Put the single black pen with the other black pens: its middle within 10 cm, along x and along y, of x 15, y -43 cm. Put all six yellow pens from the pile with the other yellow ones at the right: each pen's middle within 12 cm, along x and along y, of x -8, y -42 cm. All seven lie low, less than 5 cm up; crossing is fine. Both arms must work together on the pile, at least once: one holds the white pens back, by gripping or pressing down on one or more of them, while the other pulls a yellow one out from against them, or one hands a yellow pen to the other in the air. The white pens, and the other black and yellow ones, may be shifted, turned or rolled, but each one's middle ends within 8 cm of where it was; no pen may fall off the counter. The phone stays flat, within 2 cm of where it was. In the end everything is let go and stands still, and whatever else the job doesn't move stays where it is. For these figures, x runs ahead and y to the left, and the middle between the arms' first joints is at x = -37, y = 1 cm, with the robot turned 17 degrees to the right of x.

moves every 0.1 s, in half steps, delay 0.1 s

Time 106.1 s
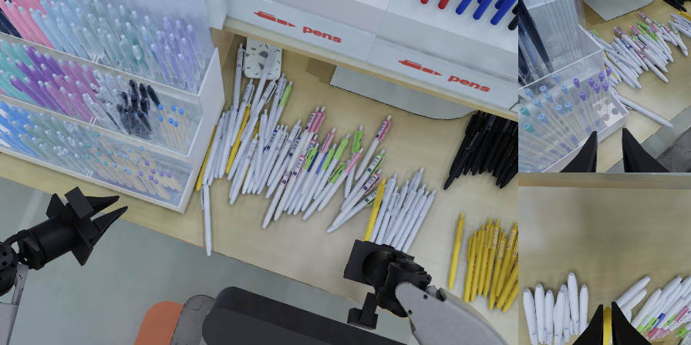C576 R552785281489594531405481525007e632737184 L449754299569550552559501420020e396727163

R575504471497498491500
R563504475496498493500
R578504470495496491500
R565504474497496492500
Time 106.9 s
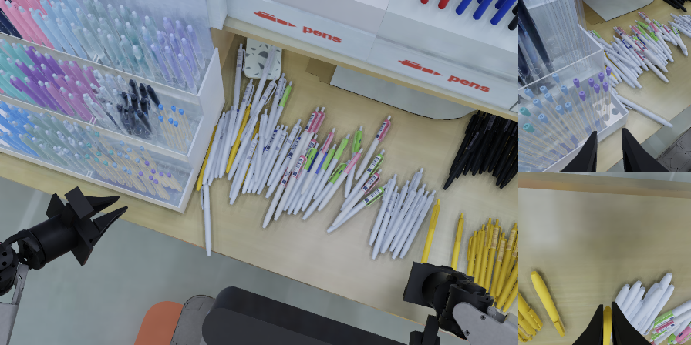C576 R577786272496596529403489522007e647714173 L449754299569550552559501420020e396727163

R582524467494498489500
R585550470495498491500
R579572472
R550558479
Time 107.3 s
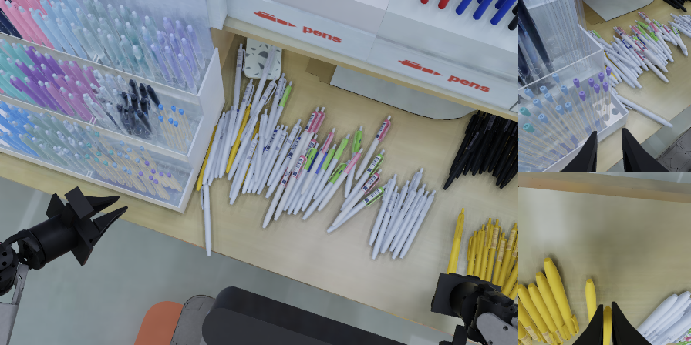C576 R593793268500596528403494521007e650705169 L449754299569550552559501420020e396727163

R515534487
R494512494501500502514
R495506497501500502508
R501506496
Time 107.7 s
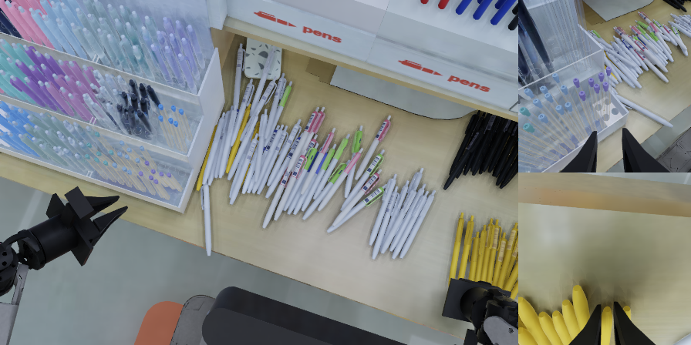C576 R594797267500596528403494522016e650704168 L449754299569550552559501420020e396727163

R501504496
R501502496
R501504496
R494468500
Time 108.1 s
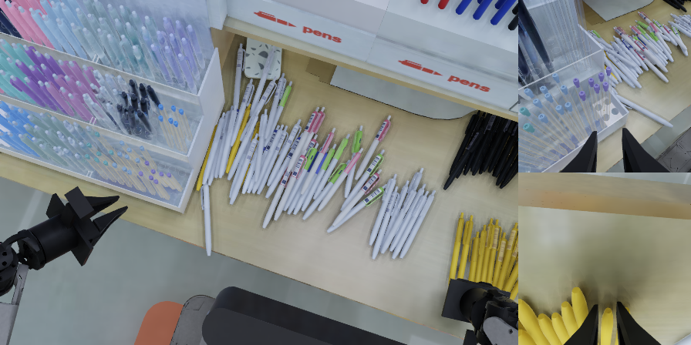C576 R594797267500596528403494522015e651704168 L449754299569550552559501420020e396727163

R488430502
R443434519502500506500
R410454540506502511500e472574518
R384480545508504516500e453612524
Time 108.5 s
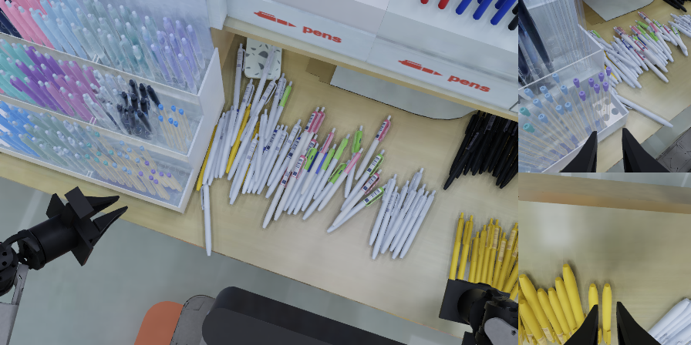C576 R589787270501596528403494524015e649706169 L449754299569550552559501420020e396727163

R398494523503502516500
R405498519500502513500
R439494520503502508500
R426490531505502509500
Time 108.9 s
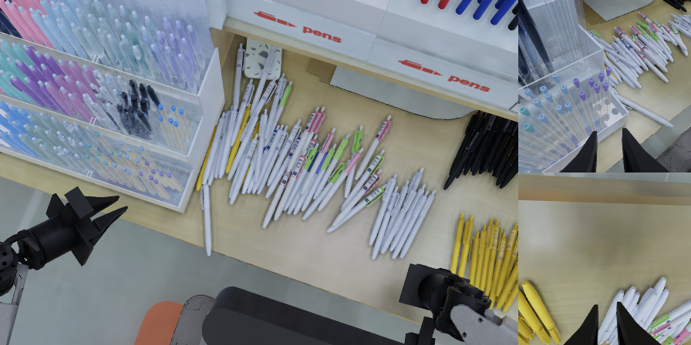C576 R570787273492596529404485525015e642722173 L449754299569550552559501420020e396727163

R439490527503502508500
R424490532503502509500
R438492523503502509500
R428492530505502509500
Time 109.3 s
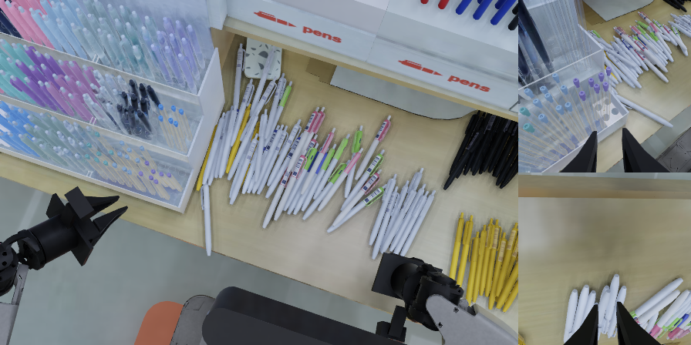C576 R557785278487594531406478525015e635733178 L449754299569550552559501420020e396727163

R443494525504502507500
R430494532503504508500
R444492527503502508500
R430492536503502508500
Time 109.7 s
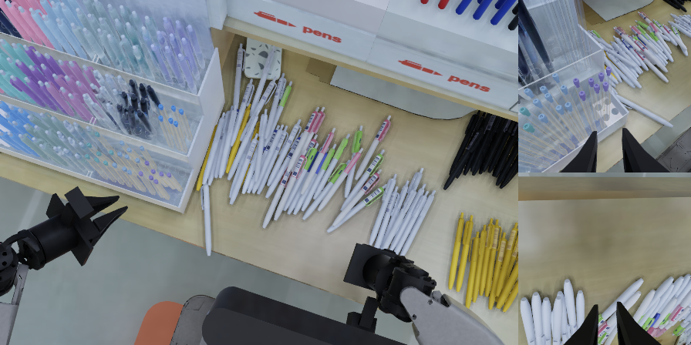C576 R545784282483593532407474527015e627742184 L449754299569550552559501420020e396727163

R442492530504502505500
R432494537504504505500
R443494532503502508500
R437494538501502502500
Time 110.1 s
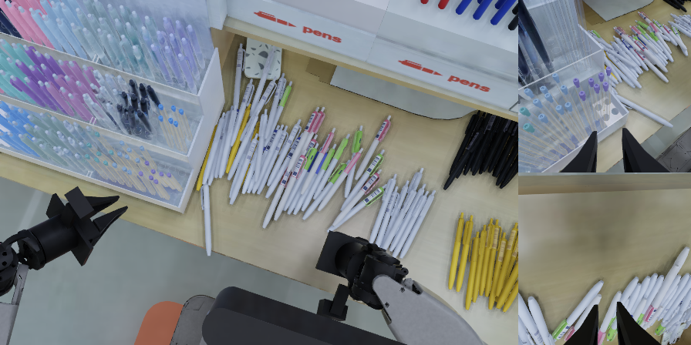C576 R532784287479592534409469527015e617750190 L449754299569550552559501420020e396727163

R448492534e440540541
R425492548501502496500e416548564
R392490563499502498500
R377488579501502496500e382546613
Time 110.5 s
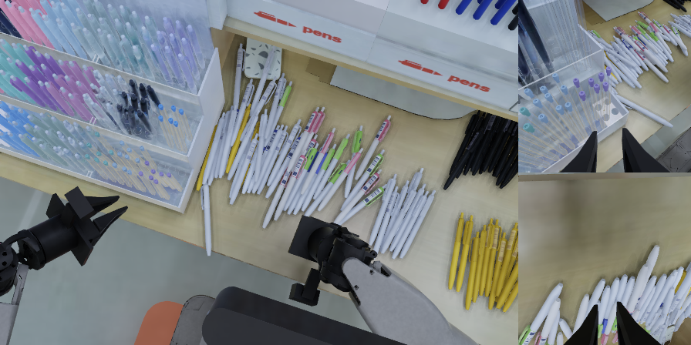C576 R521784294482593533408472528015e604758200 L449754299569550552559501420020e396727163

R366484593501504496500e372536627
R358484600500504494500e365524633
R351482604500504494505e359514640
R342482609500502494505e351502642
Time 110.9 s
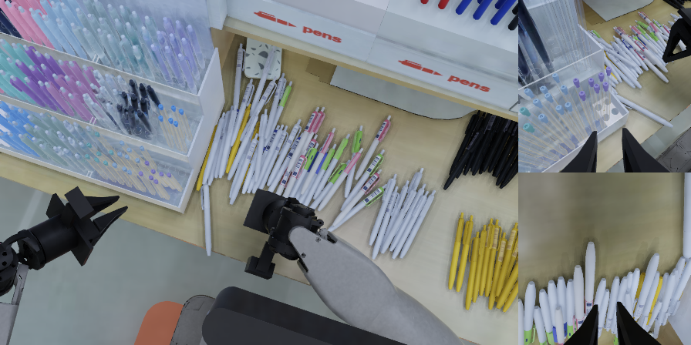C576 R504783306485593532408475530016e587762216 L449754299569550552559501420020e396727163

R379494585e392496607
R419508561e432492575
R461518534e473492539
R501526516
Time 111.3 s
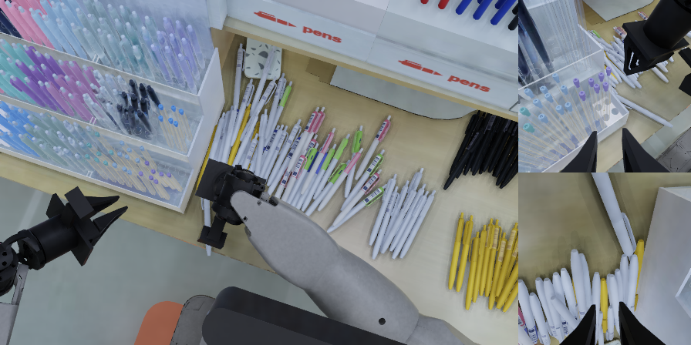C576 R486783316485593533408475529019e575762229 L449754299569550552559501420020e396727163

R519522506
R515514501
R503502501
R503502501
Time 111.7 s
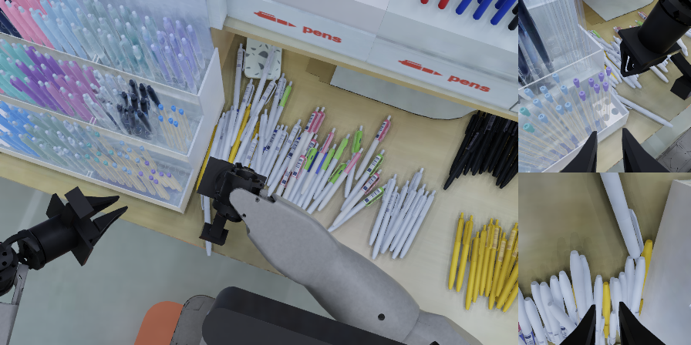C576 R490787317487594533407477530019e575762230 L449754299569550552559501420020e396727163

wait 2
R492504509500502500495
R485508513500502500495
R491518509500500500491
R501528504500500500493
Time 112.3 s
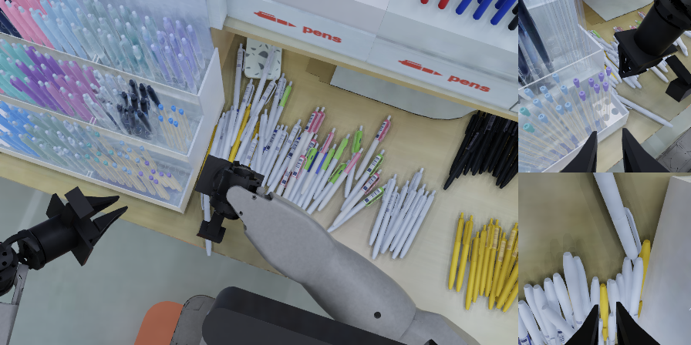C576 R487788319487593533408476531011e574762230 L449754299569550552559501420020e396727163

R508532499499500498495
R510536499499500498495e515496501
R506536498e515496499
R506532500
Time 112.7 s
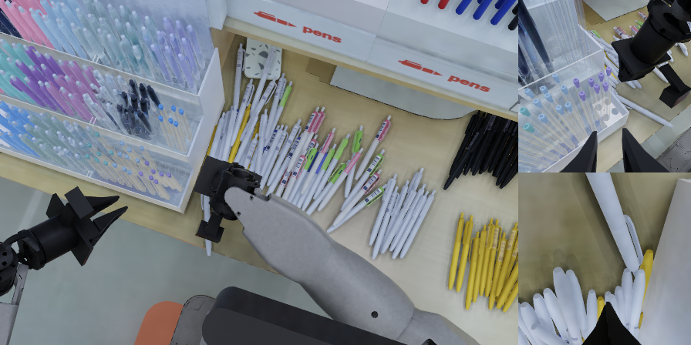C576 R487793318486593533408476531000e574762230 L449754299569550552559501420020e396727163

R507518502499500498513
R505506503499500498513
R504502501500500500511
R504502501
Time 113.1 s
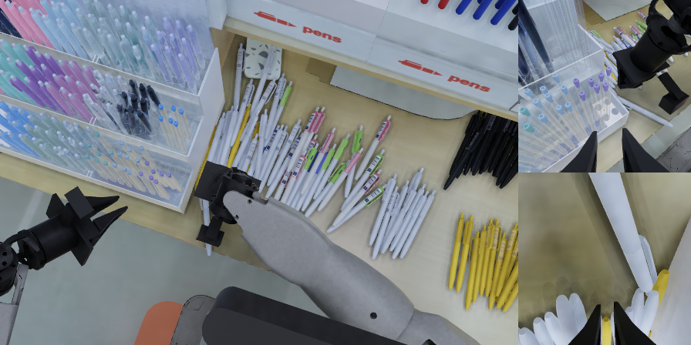C576 R487797318487594532408476530011e575762229 L449754299569550552559501420020e396727163

R504502501
R504502501
hold
hold
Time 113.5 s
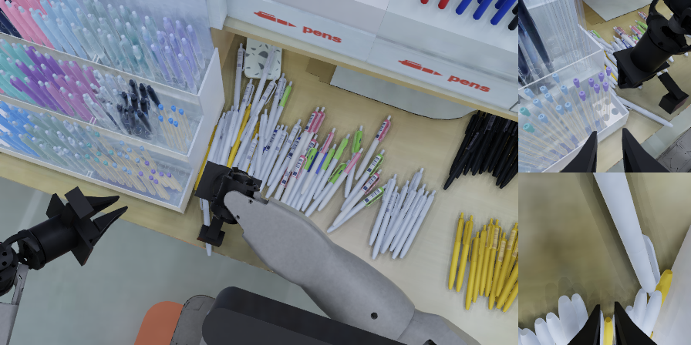C576 R487797318487594532408476530012e575762229 L449754299569550552559501420020e396727163

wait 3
R500500500499500498495
R501500502499500498495
R498498501500500500495
hold
hold
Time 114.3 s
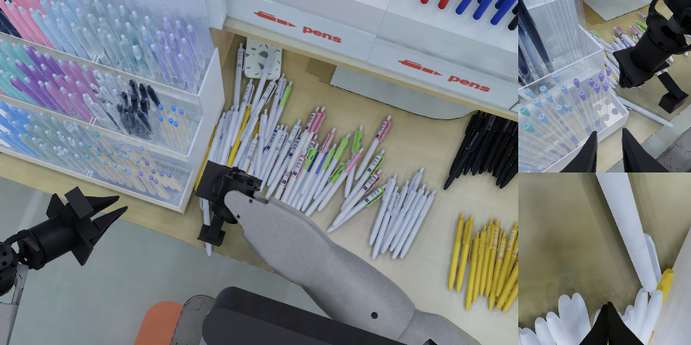C576 R488797318487594533408476530000e576762230 L449754299569550552559501420020e396727163

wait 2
R504500511
R508500523
R509500520500502500508
R508500510500500500508
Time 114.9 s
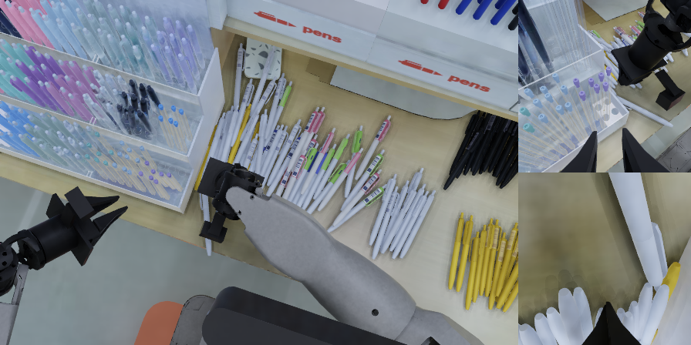C576 R490797321488594533408477531000e576762230 L449754299569550552559501420020e396727163

R502500499500500500512
R501500497500500500508
R499500498500500500505
hold
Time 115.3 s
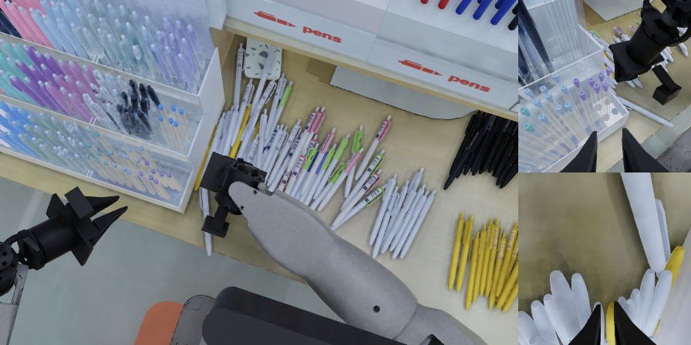C576 R490796322488593533408477531011e576761231 L449754299569550552559501420020e396727163

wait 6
R500494500
R500488500
R496492508500500500495
R492496513501498502495
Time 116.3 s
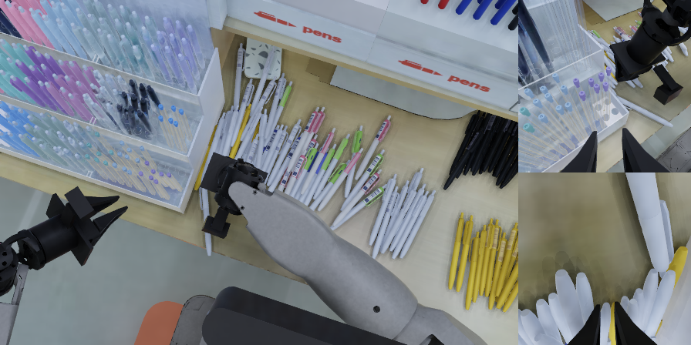C576 R490796321489594533408478532010e576761231 L449754299569550552559501420020e396727163

R491498511
R496498506501500502507
R495498504501500502507
R496498501501500502505
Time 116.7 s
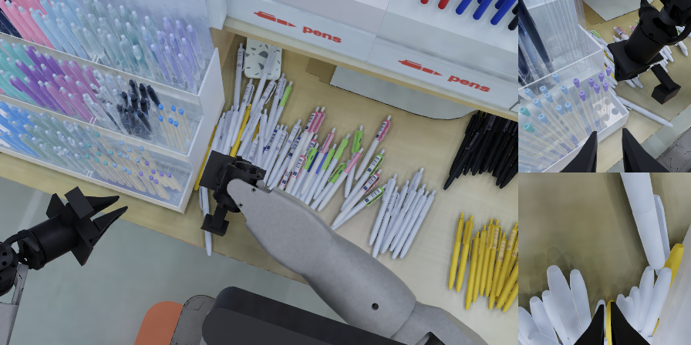C576 R490796322489594533408478531009e575761232 L449754299569550552559501420020e396727163

R496498501
R496498501
R497498503
hold
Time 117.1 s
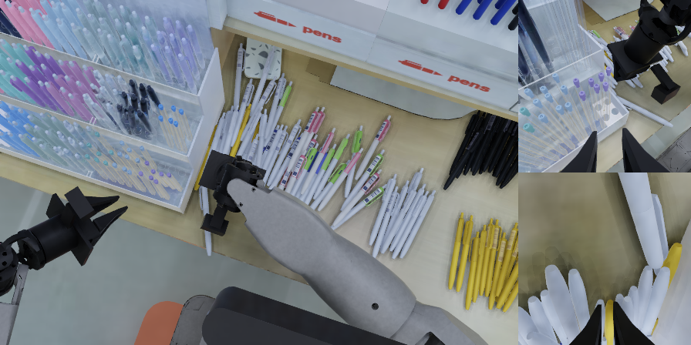C576 R489796322488594533408477531010e575761232 L449754299569550552559501420020e396727163

hold
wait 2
R501500504
R500500506
R500506506
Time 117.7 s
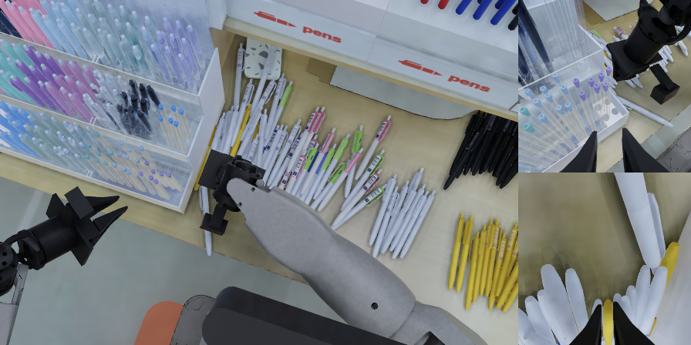C576 R489796323488594533408477531010e575761232 L449754299569550552559501420020e396727163

R499512504
R501516502
R504520499
R506516498
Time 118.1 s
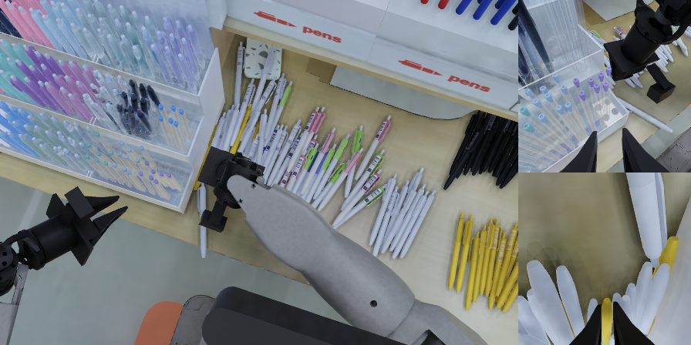C576 R489796325487593534408475531010e575761233 L449754299569550552559501420020e396727163

R503512497
R501508497
R501506497
R501504497
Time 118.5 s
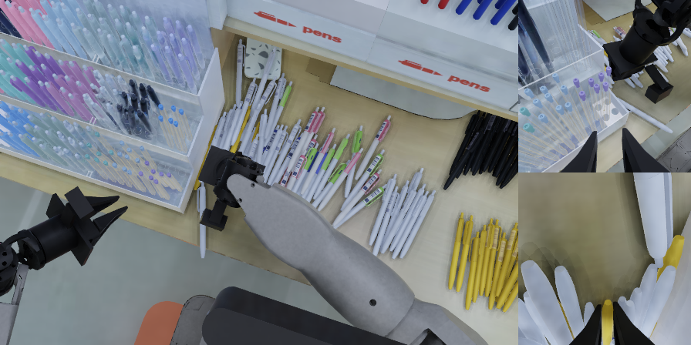C576 R489797325487593534408476531010e575761233 L449754299569550552559501420020e396727163

hold
hold
hold
R500502500
R500502500500500500495
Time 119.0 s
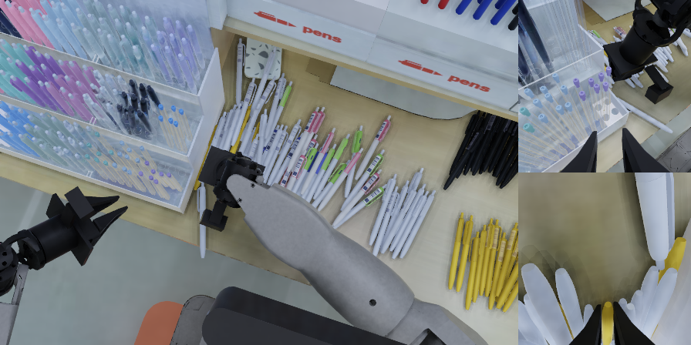C576 R489797325487593534408476531010e575761233 L449754299569550552559501420020e396727163

R500502500500500500495
R500502500500500500495
R500502500500500500495
R500502500500500500495
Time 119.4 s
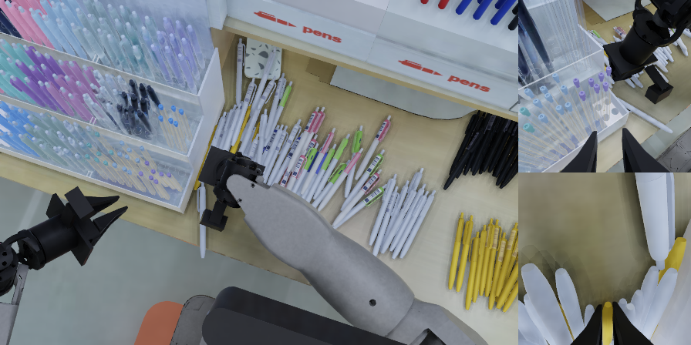C576 R489797325487593534408476531009e575761233 L449754299569550552559501420020e396727163

R499484484500500500505
R496468468
R500442462
R504422467
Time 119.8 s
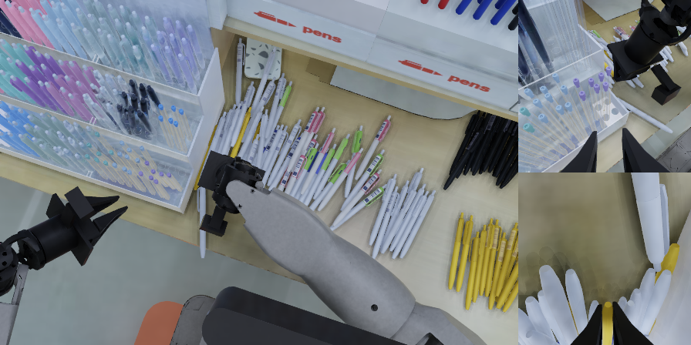C576 R489794321488594533408477531009e575761232 L449754299569550552559501420020e396727163

R503444484
R502474499
R503496503
R503498503
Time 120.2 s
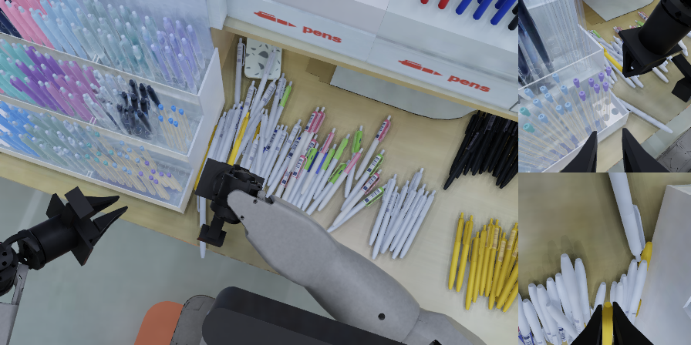C576 R489787317487594533408477531009e579761229 L449754299569550552559501420020e396727163

R503496503
R503496503
R501496502
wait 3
R542498467
R581496433501498504500
R616500413 Le549536496
R627510401499498503500e637476398 Le566548495
R629504400e644462393 L523520505494476502500
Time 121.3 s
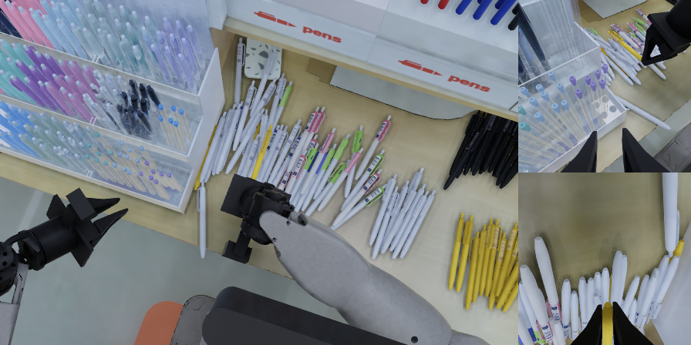C576 R504786306486593534408475530009e592760219 L449754299569550552559501419020e402730161

R639498399501498504500e651448382 L545544502487460506500
R654498400500496500500e654432381 L565554487485458505500e658540456
R661500400496494495500e651422382 L561550492487456504500e672538460
R639502416496494493500e623428402 L535534503491466505500e629528476
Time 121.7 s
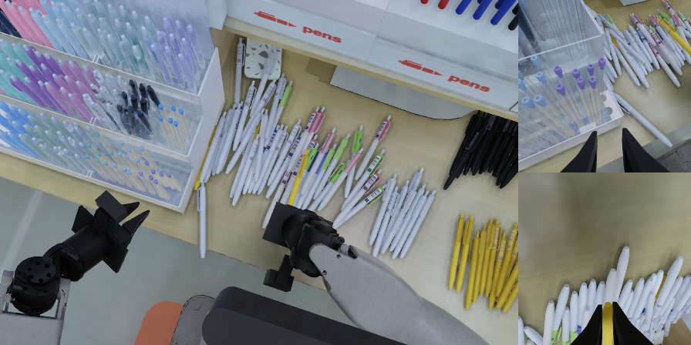C576 R518785297484592535408473530009e607755208 L456762299554557562576499435020e418735157

R642500421496494489500e619420408 L554540497489464504500e630518478
R612500437497494491500e592432429 L535522499492476503500
R615500441496494489500e589426432 L539528497490474501500
R587502456495496491500e564442451 L518518503495482504500
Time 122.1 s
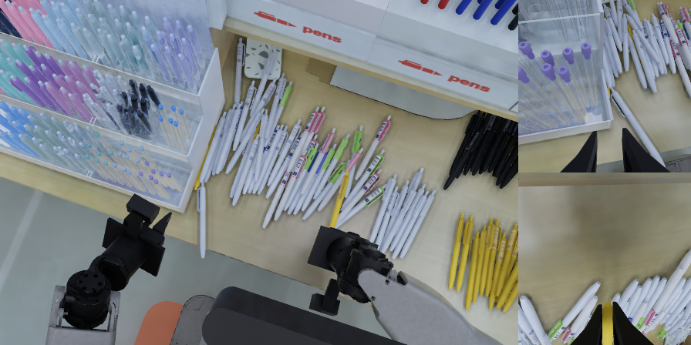C576 R539785286487594533407477527009e624744195 L462770299533564569590501456020e439738152

R590504460494496489500e562438452 L544526500492474501500e566506497
R566504472497496492500 L528520501494480502500e525504500
R572502470497494492500 L538530500491478503500
R557504475496496493500 L516520505494484506500
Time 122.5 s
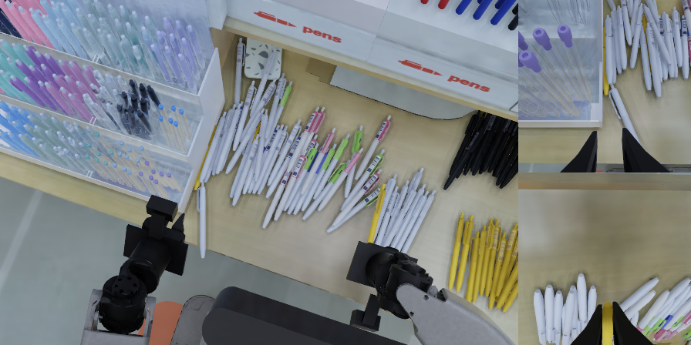C576 R554786280491595531405483526009e635733186 L467775298520567571596502471020e448738151

R577502470497496491500 L542538507492478501500
R561502475497496492500 L534528506495484497500e521514514
R530502482e517474482 L521514506497492497500e477514514
R512502492e504494492 L508500506e449514513
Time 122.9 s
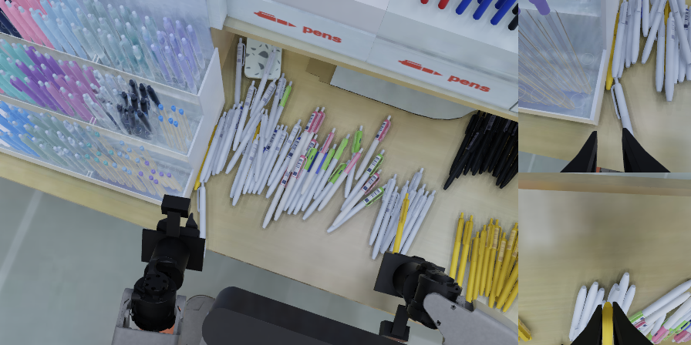C576 R566786276496596529404488525009e641726182 L474780298514570570598498483020e454739152

R493500498e496506499 L492496509502504506500e460510511
R532502483497496497500 L525524506495490504500
R546502480498496494500 L525524506494488502500
R539502483498498494500e520466485 L532512506496494495500e507514515
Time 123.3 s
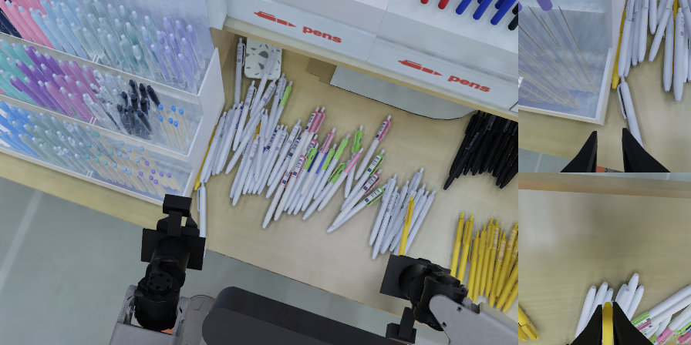C576 R569786274495596529404488523009e643723180 L474783298506572569599503488020e447741154

R514502491e507488496 L513498506e463514516
R539512483497498497500 L510526518499492504500
R539512483e515468482 L514526516499492503500e513520521
R531508485498498494500e511478488 L527514510e500518519
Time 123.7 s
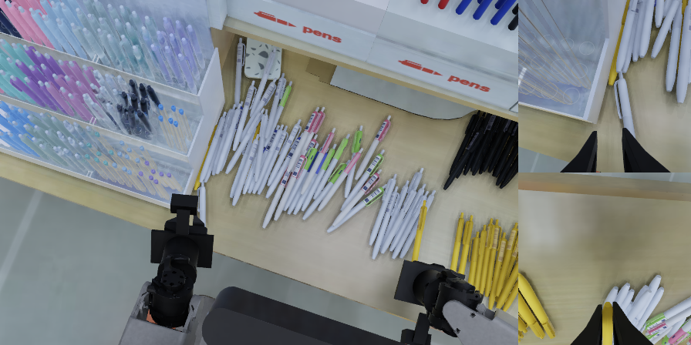C576 R574787272496596527403490523009e646717177 L474788299500574568600504495020e447743156

R512504498e501496497 L516492509e472512516
R539516483497496497500 L504524520500490506500
R561546473 L515542520499490503500
R578570470496500493500 L523548520e497524530
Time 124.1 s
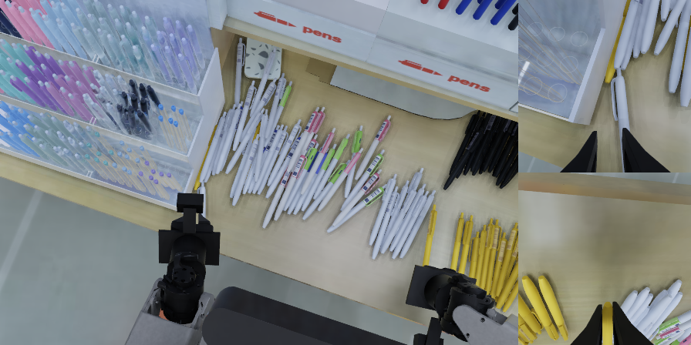C576 R580790271497596528403491521009e648713174 L475793300496574567600506500020e445745159

R550558479496502495500 L519522513e459520528
R509532489 L502502512503506501500
R488510496501500502514 L500494513503504501495
R491504499501500502507 L510492511502502499495e499508509
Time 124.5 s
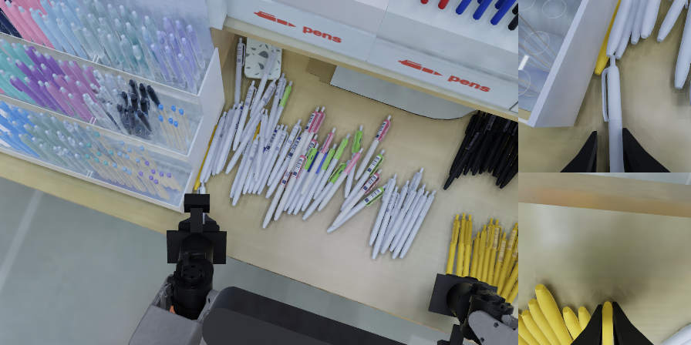C576 R589797269501596527403495522012e649709171 L476797301497575566600505499019e443748162

R494504496 L512492511501502497491e501506508
R497504497 L512492511503504497492
R497502497 L504494507502502499493
R497502497 L501498502500500500495
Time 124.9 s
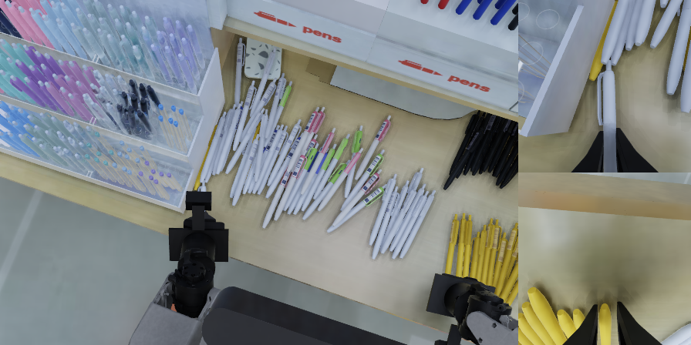C576 R588797269501596527403495522016e649709171 L478796301499574567600503498010e443748163

R497502497 L501498504500500500495
R497502497 L501500502500500500495
R492466501 L509498497500516500505
R486430503 L516500491500532500500
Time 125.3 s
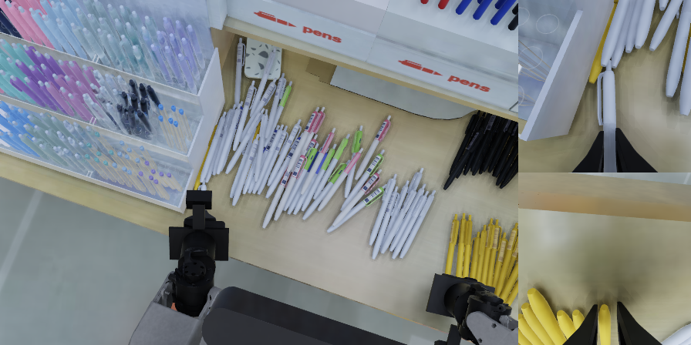C576 R587797268501596526403495523016e649710172 L479795302501574567600502496009e440748164

R441432526504500507500 L506500492501524502514
R413452550509502509500 L494504494499508504512e446498514
R387478554511504513500 L498504494498500501507e472500509
R406488535507502515500 L505500496
